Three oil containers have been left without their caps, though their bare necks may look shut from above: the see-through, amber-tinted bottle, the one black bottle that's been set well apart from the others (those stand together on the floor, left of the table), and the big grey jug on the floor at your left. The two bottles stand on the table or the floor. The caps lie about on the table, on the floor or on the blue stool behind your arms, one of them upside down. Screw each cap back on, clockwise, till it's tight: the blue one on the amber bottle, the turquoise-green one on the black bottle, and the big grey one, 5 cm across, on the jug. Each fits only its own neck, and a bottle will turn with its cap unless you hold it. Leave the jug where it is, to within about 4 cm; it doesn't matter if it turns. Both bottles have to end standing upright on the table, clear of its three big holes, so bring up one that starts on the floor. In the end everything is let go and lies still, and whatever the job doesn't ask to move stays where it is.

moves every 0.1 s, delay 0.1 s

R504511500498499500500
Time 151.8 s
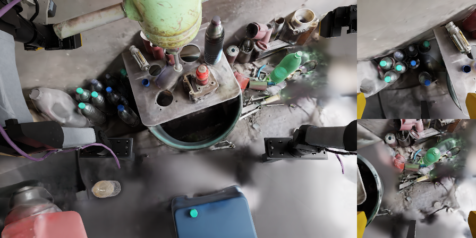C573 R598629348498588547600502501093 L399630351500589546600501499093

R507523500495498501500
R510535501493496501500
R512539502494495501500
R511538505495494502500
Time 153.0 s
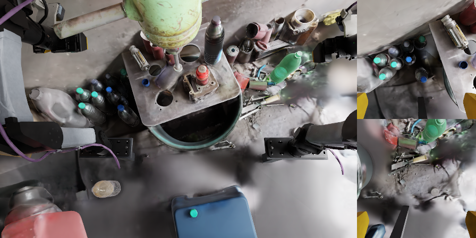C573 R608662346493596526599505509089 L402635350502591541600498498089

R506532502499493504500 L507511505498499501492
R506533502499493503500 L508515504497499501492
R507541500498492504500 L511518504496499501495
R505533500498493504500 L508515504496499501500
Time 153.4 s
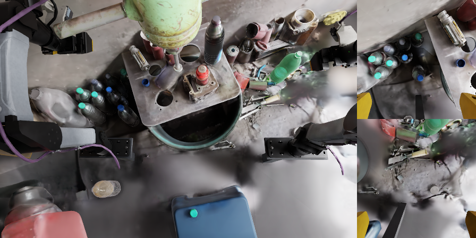C573 R611673345490597521599507513089 L406639351503592538600498497081

R505533500499493504494 L509516505496498501493
R506534500500493503494 L510518505496498501494
R506542497498493504500 L514522504495499501500
R504534497499494504500 L510517504496499501500
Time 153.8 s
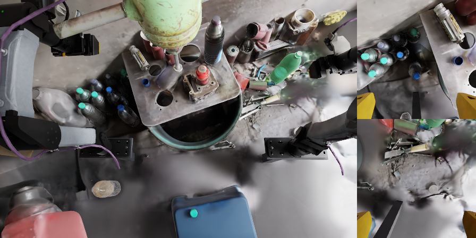C573 R614685344488598516598509517083 L410644351504594533600497496075

R505533497500493504500 L509517504497498501493
R506534497500493503500 L510518504497498501493
R506541494499492504500 L514522503495498501500
R502534495499493504500 L510518503496498501500
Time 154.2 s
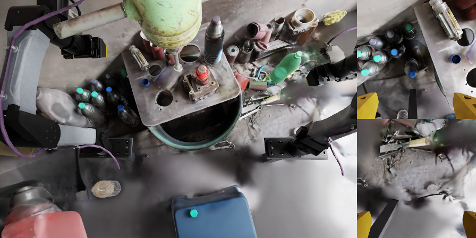C573 R617696342487598513597510522083 L414649352505596529600496496068

R503533494500493503495 L510518503496498502494
R504535494500493502495 L511519502496498502494
R505542490499492502500 L514522502495499502500
R503535490498494503500 L510519502496499502500
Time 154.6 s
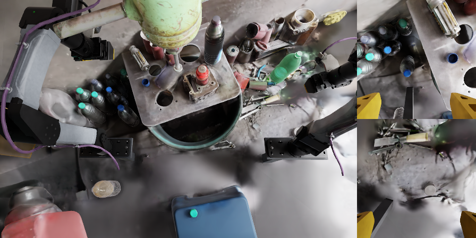C573 R619707340485598510596512527078 L419655352505597524600496496063

R504534490499493502500 L509519502496498502495
R506535490499493501500 L510519501496498502495
R506542485498492501500 L514523500495499502500
R503534486498493501500 L510520500496499502500
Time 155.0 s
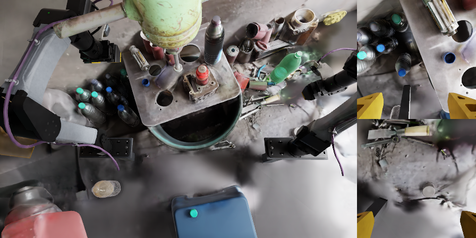C573 R621719338484598508594513532078 L423661353505598520600495496058

R505534485498493499500 L510519500496498502500
R507535486499492498500 L511519500497498503500
R507542482498492499500 L514523500496498503500
R504535482497493500500 L510520499496498503500
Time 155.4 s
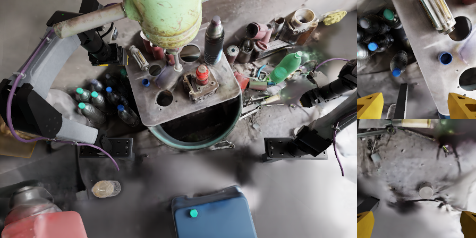C573 R623728335484598507592512536078 L427665353505598517600495496058

R505534483497493499500 L509520499496498503494
R506535484498492498500 L510520499496498503494
R506542480498492498500 L513523498495499503500
R503534480497494499500 L510520498496499503500
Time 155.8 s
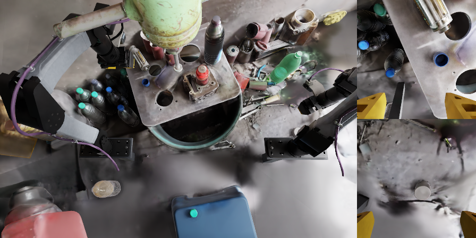C573 R625741331485599504590512542078 L432672353505599512600496496053

R504533481498493498500 L509520498496498503500
R506535482499492497500 L510520497496498503500
R506542478498492497500 L512523496495498503500
R503534480497493498500 L509521496496498503500
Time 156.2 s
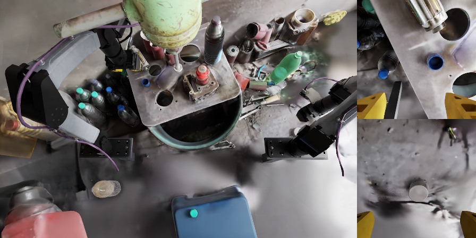C573 R628752326488599503588509546078 L436678353504600509600496497053

R504532481498493497500 L508520496496498503500
R506532483499493496500 L509519496496498503500
R505536480499493496500 L510520496496499503500
R503532481498494497500 L509519495496499503500
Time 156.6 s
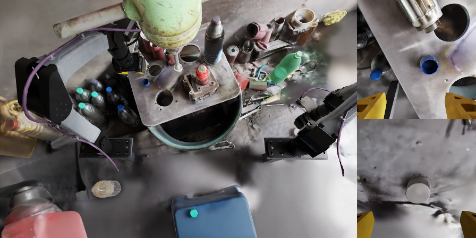C573 R629763320491600501586508551078 L440683352503600506600497497053

R505527486499494497500 L506517495496499503500
R507522491500494497500 L505515495497498503500
R506520491499495497500 L504514495497499503500
R502517490498496498500 L503513494496499503500
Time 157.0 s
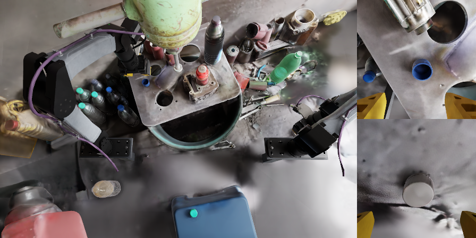C573 R630770317494600501584505554078 L443687352503600504600497498053

R499514489498497500500 L502511495496499503500
R499513489498497500500 L501510495497499503500
R499512489498498501500 L502509495497499502500
R497512489498498501500 L502509494497500502500
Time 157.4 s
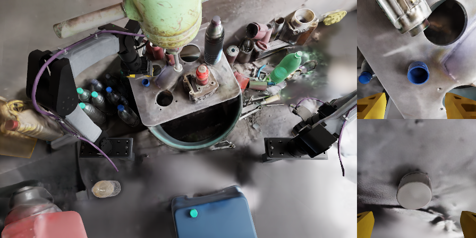C573 R632774316497600502583501556078 L445689352503600504600497499053

R496512489497498501500 L501510494496500503500
R495510490497498501500 L500510493496500503500
R495508491497498502500 L499508493496500503500
R495506492497499502500 L498506494497500502500
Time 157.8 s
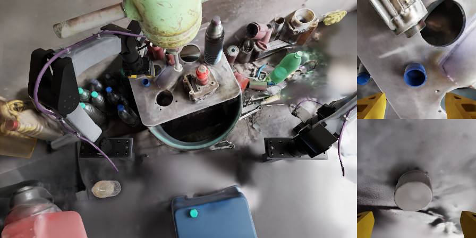C573 R632776315498600502582500558078 L446690352503600503600498499053

R495505492497499502500 L498505494497500502500
R493505492497499503500 L498505494497500502500
R492505491497499503500 L498505494497500503500
R493504492497500503500 L498505494497500503500
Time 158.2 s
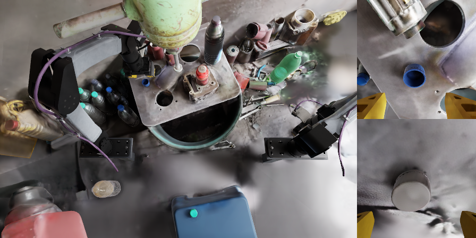C573 R633777315499600502581500558078 L446691352503600503600497499053

R494502493498500503500 L497504494497500502500
R496500496 L496502495
R496500497 L496500497
R495500498 L497499498
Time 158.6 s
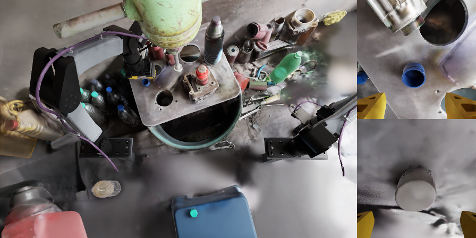C573 R632778313498600501581501558078 L446692352502600502600498498053

R496500498 L497499498
R497500499 L498499498
R498500500 L498499499
hold
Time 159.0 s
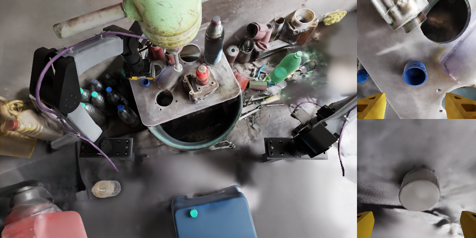C573 R631778313497600500581503558078 L446692351501600501600499498053

hold
hold
hold
R500505501 L500504502
R501510502 L500509502
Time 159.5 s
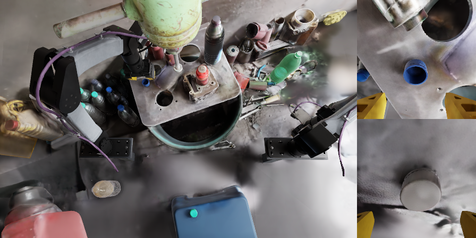C573 R631778313496600500581503558078 L445692351501600500600499498053

R501517502 L500515503
R502518502 L500520504
R502514502 L502518506
R503512503 L503516509503500499500
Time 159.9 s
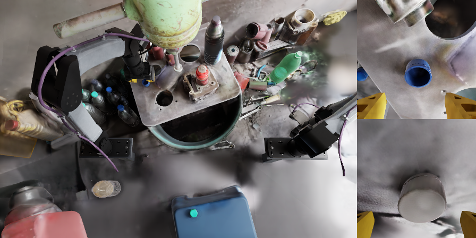C573 R631782312495600499581505558078 L445695349500600498600500498053

R504510504 L504513510504500498500
R504510504 L504513510504500498500
R504507504 L503511508504500498500
R504507504 L503510508504500498500
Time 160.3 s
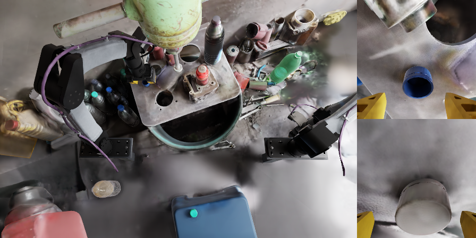C573 R631786312495600498581505558078 L445699349499600497600501498053

R504508504 L503510508504500498500
R504506504502500497500 L503509508503500499500
R504505504502500497500 L502509508503500499500
R506504505502500497500 L502508507503500499500
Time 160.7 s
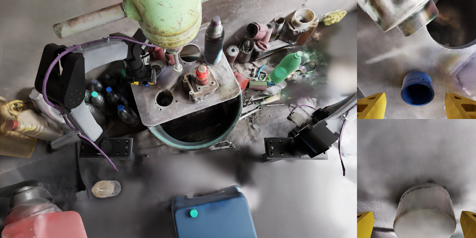C573 R631789312494600498581506558078 L445701350500600498600500498053

R507504506502500497500 L502506507503500498500
R506502505502500497500 L502505507503500499500
R506501505502500497500 L502504507503500499500
R506500504502500497500 L502504507503500499500
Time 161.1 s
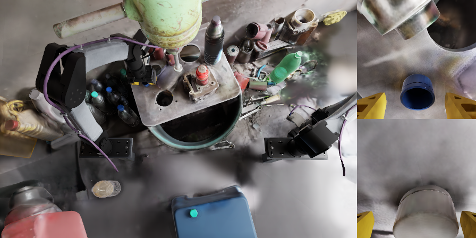C573 R631790312494600498581506558078 L445702350500600498600500498053

R506500505502500497500 L502504507503500499500
R505500504502500497500 L502503505
R504500504 L501502504
R503500502 L501501502
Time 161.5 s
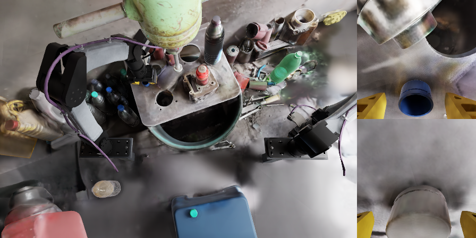C573 R632790313496600499581503558078 L445702351500600500600500498053

hold
hold
hold
hold
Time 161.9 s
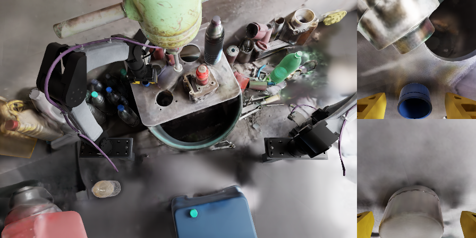C573 R633790314498600501581502558078 L446703352500600501600500498053

R499500499499501501491 L499500499499500500491
R499500499499500501491 L499500499499500500491
R499500499500500501482 L499500499500500500482
R499500499499500501482 L500500499500500500482
R499500499499500501482 L500500499500500500482
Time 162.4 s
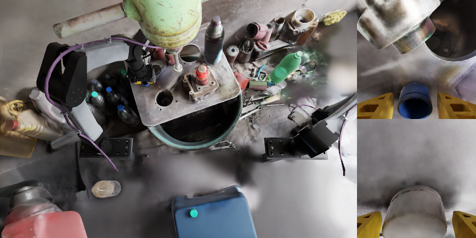C573 R633790314498600501581502558060 L445703351500600501600500498034

R498500500500500501482 L500499500500500499482
R498500498499500501482 L500499500500500499482
R498500498499500501491 L500499500500500499491
R498500499499500501491 L500499500500500499491
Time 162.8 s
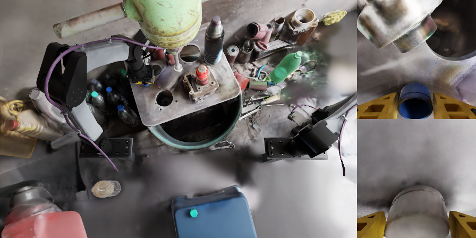C573 R633790314498600501581502558056 L445703351500600501600500498029

R498500498499500501491 L500499500500500499491
R498500498
R498500498
R498500498
R498500498
R498500499
R498500499
hold
R498500499
R498500499
R498500499
R498500499
hold
R495490499
R492480500498501501490
R485467501496501502490
R483457505495501501490
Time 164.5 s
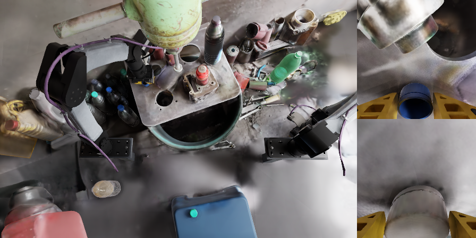C573 R629788312494600498581506558056 L445703351501600501600499498029

R493458513497501498490
R495459515498502496490
R489461512497503497490
R481459508495503498490
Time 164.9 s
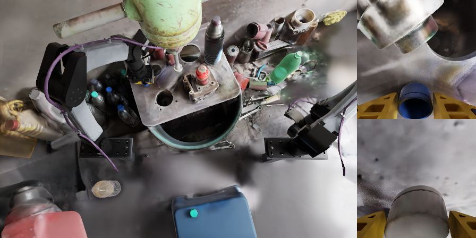C573 R623777312492599491581512558056 L445703351501600501600499498029

R487469507497503498490
R488468507497504497490 L502496499
R486466506497504497490 L503493498500500499490
R480459506496503497490 L504490497501499498490
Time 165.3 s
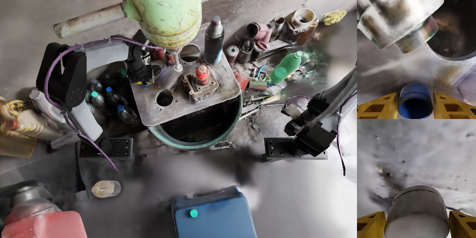C573 R616767312491598485581516556056 L445703351501600501600499498029

R486468507498502497490 L504490497
R486469506499504496490 L507487495501499497490
R483468504499504496490 L510486493501499495490
R477461504499503496490 L512485490500499494490
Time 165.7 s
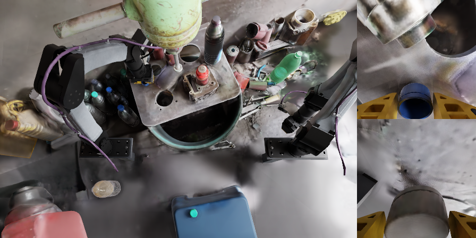C573 R610758313492598481582517555056 L445701351502600502600498498029

R484470507500502497490 L511487491500499495490
R484471508501504497490 L514487489500499494490
R481469506501505497490 L516487486500499493490
R474462506502503497490 L519486484500499492490
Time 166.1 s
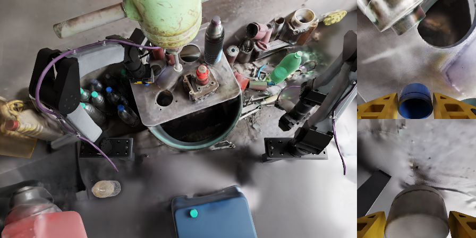C573 R604750313494597478582517555056 L447699350505600504600495499029

R480471506502503498490 L517487489500499493490
R478473504503504499490 L519488488501499491490
R473473498502505500490 L521490485501499490490
R467466501504504501490 L525489483501499487490
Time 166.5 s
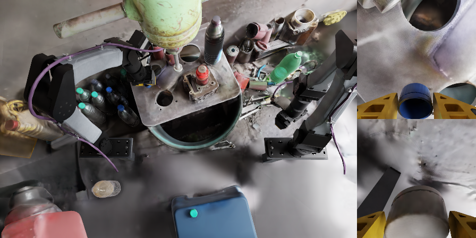C573 R597740313499597477582514555056 L450696345511599504599489499029

R473473504504504502490 L524489490502499488490
R471475501504505503490 L526488492503498487490
R468475498503505503490 L527489491503498487490
R461470497505504504490 L530488487503499485490
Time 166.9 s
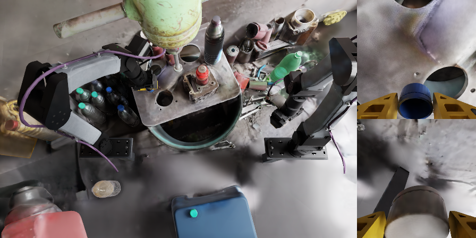C573 R590733313500598479583512555056 L453695341518598504598482500029

R469476499505505504490 L526488492503499487490
R468478495503505505490 L527487493503499487490
R465478491502505506490 L528487491503499486490
R458474491503503507490 L530487487503499484490
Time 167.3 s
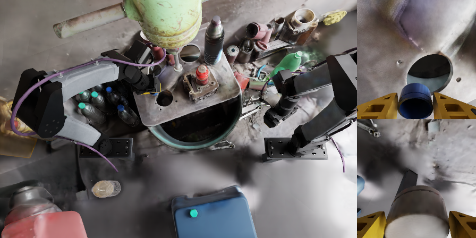C573 R581725312500598483582510556056 L457693336526596506597474500029

R467479495504504507490 L526488491503499486490
R467481492502505507490 L527486492503499486490
R464482490501504507490 L529486492503499485490
R455478490503502508490 L531485488502500484490
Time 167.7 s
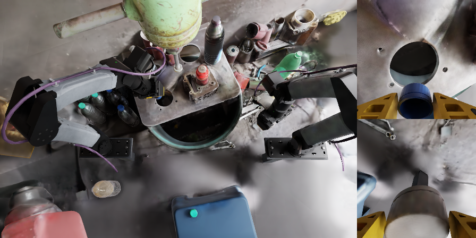C573 R571718307498599483581511557056 L462692331535593507594465500029

R463482497504503508490 L527485492502500486490
R461482497503504509490 L527484492502500485490
R458482494502503509490 L528484490502500484490
R450480489502500509490 L529483486502500483490
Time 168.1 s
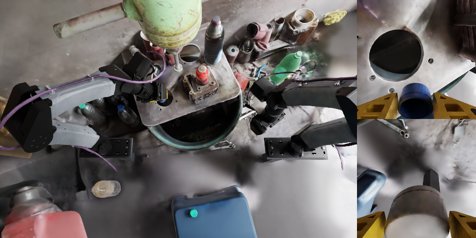C573 R563715302498598482580513559056 L466691327543590508590457499029

R458482495502502510490 L527483491502500485490
R460484491501503509490 L527481492502500484490
R459485485499502508490 L528481491502500483490
R453484478499498508490 L529480486502501482490
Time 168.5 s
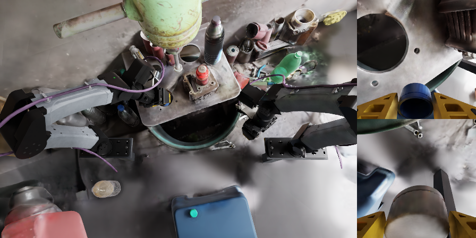C573 R555712296498598481578514562056 L470690323551585509586449499029

R460485486499500509490 L527480490502501485490
R463488482498501507490 L527478491502501484490
R465491475497501505490 L528477491501501483490
R461491466496498504490 L528477486501502482490
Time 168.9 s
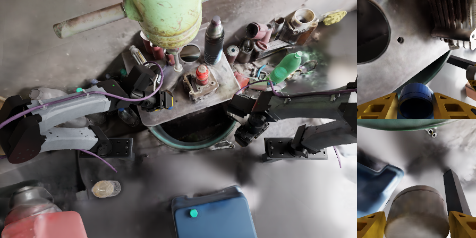C573 R547709289498598480575515565056 L474688319559581509581441498029

R466492475497500505490 L525478489501502484490
R467493475497501504490 L525476489501501484490
R468494470498501503490 L525474488501501483490
R465495461498498502490 L527473485501502481490
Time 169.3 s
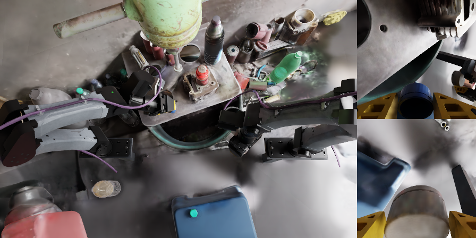C573 R541708280502598478572514568056 L477686314565575509576435498029

R470494470498500504490 L524475489502502483490
R471496470498502504490 L524474489501501483490
R472497466499502503490 L524472488501501482490
R468498457499499502490 L525470484501502481490
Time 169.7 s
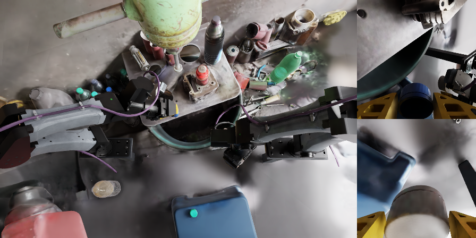C573 R537709270507597479570511571056 L480684310572569508569428497029

R471497466499500504490 L522472489501501483490
R472498467500502505490 L522470490501501483490
R474500464501502505490 L522469489501500482490
R471502456503500505490 L522468485502501481490
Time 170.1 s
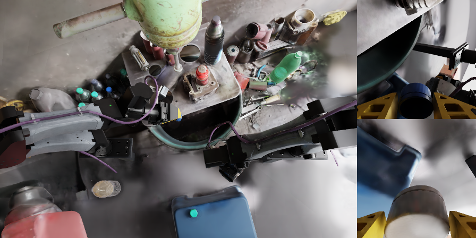C573 R534709259512597481567507574056 L483682305578562506562422496029

R472501466502501506490 L520470489502500483490
R470502467503503507490 L520468491502499482490
R470504466505503508490 L520466491501499481490
R468506458506502509490 L519465487501499480490
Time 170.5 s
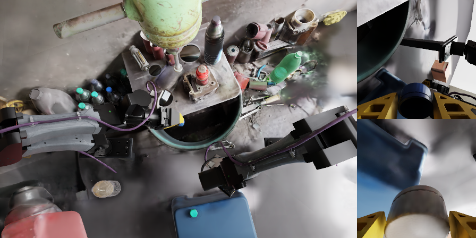C573 R531711248515598484566502575056 L486679300584555503555417495029

R472503465504502509490 L518466492501499482490
R471504466504504511490 L518464491501498482490
R470505464504504512490 L518463490500498481490
R468508456505503513490 L517462485500499480490
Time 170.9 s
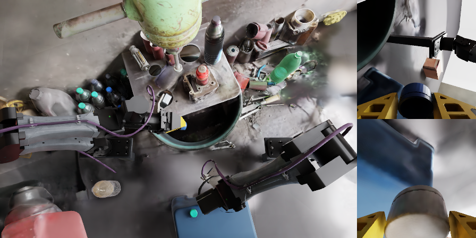C573 R529713239514599490565498576056 L488677296588548502548413495029

R472505463502502512490 L515465491500499482490
R472507464502504513490 L515461489500499480490
R471509463503505514490 L516456485499499477490
R472509465502504514490 L515459484499499479490
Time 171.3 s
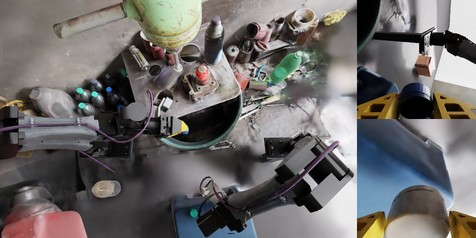C573 R526717229510599497565496576056 L490674292591541501541409495029

R476510467500502513490 L515454483497499477490
R477510474499503512490 L514450483496499475490
R476507480498503511490 L512455486497499478490
R478507483497502511490 L511457487497499479490
